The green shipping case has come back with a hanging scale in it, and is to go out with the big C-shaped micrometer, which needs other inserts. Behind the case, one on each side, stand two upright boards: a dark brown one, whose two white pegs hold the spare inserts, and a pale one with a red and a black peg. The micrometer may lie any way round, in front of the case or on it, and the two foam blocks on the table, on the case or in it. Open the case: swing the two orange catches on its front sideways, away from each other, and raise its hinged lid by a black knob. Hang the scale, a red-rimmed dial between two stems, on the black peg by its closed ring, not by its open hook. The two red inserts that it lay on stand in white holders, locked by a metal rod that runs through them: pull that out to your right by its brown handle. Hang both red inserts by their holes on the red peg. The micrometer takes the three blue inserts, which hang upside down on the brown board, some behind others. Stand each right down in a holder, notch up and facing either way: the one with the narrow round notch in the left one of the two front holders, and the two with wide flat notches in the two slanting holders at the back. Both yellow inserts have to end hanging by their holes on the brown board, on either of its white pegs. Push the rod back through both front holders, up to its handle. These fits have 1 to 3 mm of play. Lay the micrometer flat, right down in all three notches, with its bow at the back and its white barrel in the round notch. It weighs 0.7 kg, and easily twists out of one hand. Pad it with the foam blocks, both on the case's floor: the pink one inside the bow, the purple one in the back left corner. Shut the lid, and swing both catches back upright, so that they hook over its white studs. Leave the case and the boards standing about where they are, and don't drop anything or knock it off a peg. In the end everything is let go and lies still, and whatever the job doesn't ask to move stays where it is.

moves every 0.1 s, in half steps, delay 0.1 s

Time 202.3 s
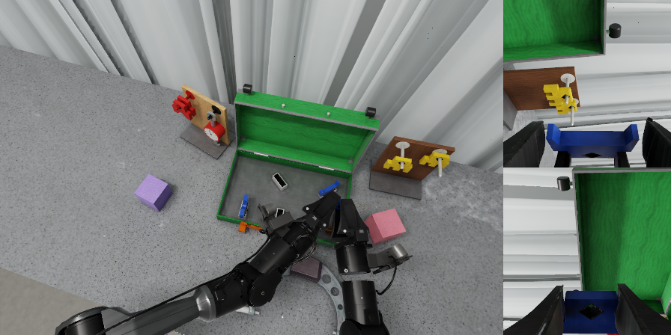C563 R548653308497497600499600503036 L541651308569500573505400495071

L500502500500500500468
L500502500500500500468
L500502500500500500482
L500500500500500500485
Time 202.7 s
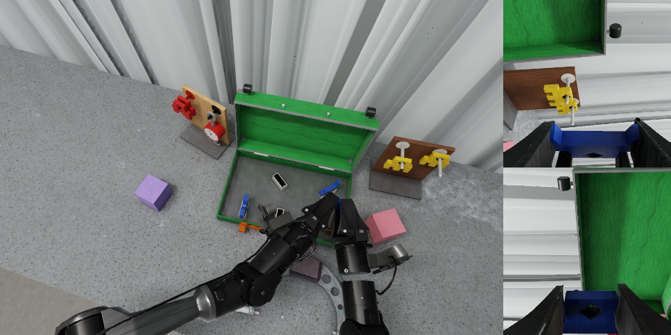C563 R548653308497496600499600503036 L541652308569500573505400495055

L500500500500500500485
L500500500500500500485
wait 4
R500500500498500501518
R498500501500500500518
R500500500500500500512
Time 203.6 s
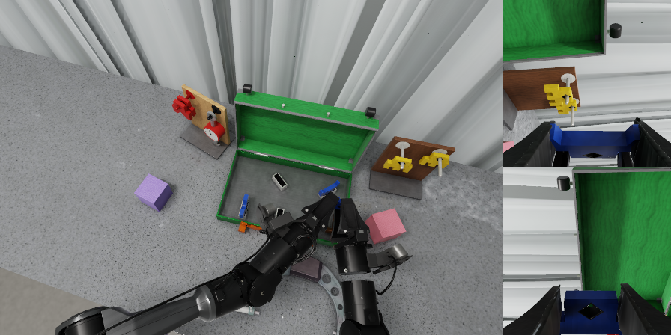C563 R548653308497497600499600503045 L541652308569500573505400495055

hold
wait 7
R500500477 L490512517511504526490
R502502452 L480524534524508550490
R501500440 L472532549533514570490
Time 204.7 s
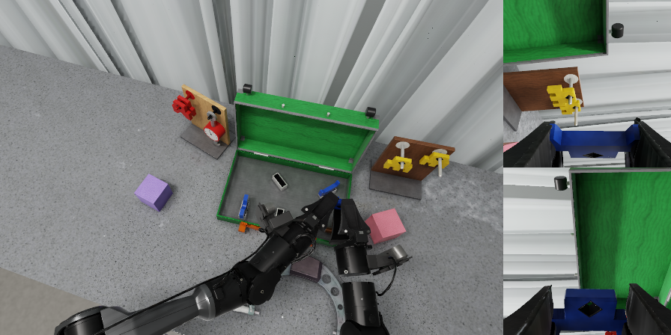C563 R548654306497498600499600502052 L540653309569503572511401493055

R501496440 L470534551537516575490
R500494454 L472532551539520577490
R501498465 L472528549538524575490
R499498482 L472530551538526573490
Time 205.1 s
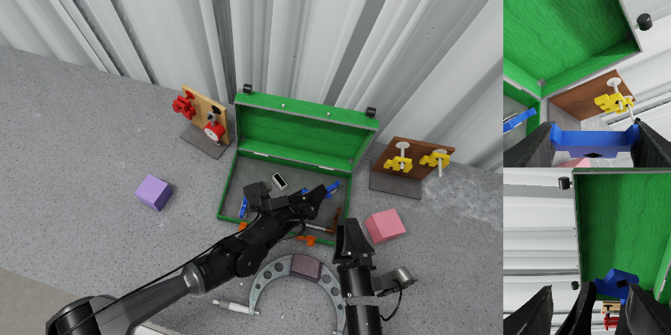C563 R548654297497497600499600503052 L535659318572519567547416473055

R499500490 L472534551538528573490
R497500497 L473540553536532571490
L473546553535534569490
L475546552534538565490
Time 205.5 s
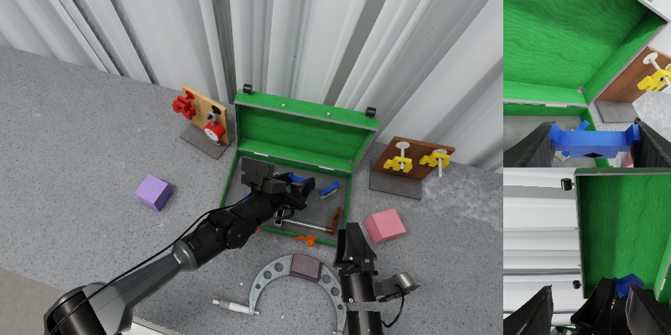C563 R549654296497497600499600503052 L529663326572534560568449447055

L476546550531540562490
L475548548528540559490
L475554546528542557490
L482560534520534542490
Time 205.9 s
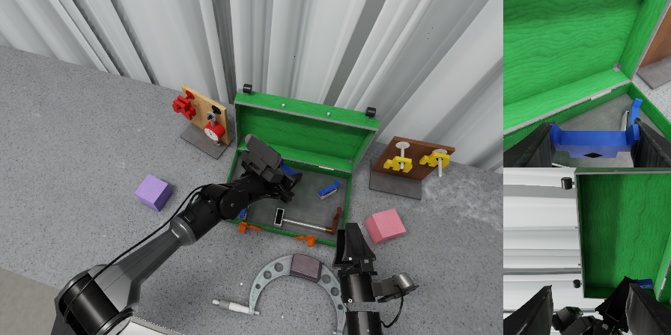C563 R548654296497497600499600503052 L524670335570549552565486425055

L491564521512524528490
L502556508503514512490
L506544498496506501490
L507528496495502495490
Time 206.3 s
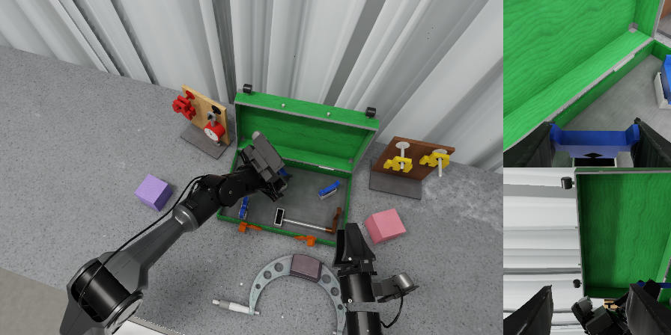C563 R548654296497497600499600503052 L521679339567557547554505416055

L506512498494498493490
L504504501494496493490
L504502499494496493490
L504502499494496493490
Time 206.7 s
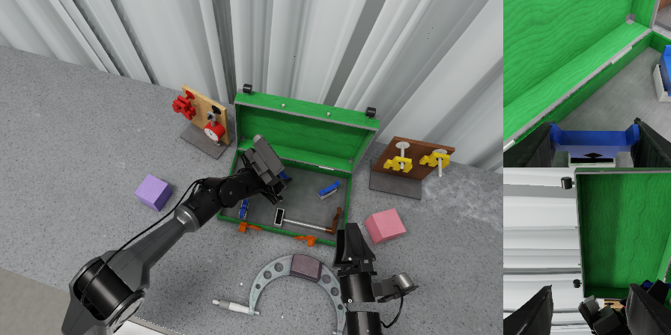C563 R548654296497497600499600503052 L521682339567558546554505416055

L504502499495498495490
L504502499495498495490
hold
hold
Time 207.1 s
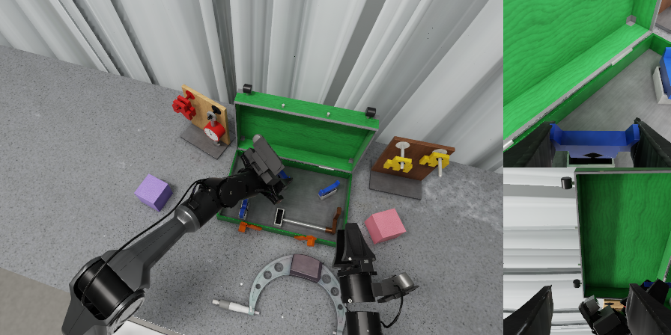C563 R548654296497497600499600503052 L522682339568557546555503416055

hold
hold
hold
L498508501
L499516502
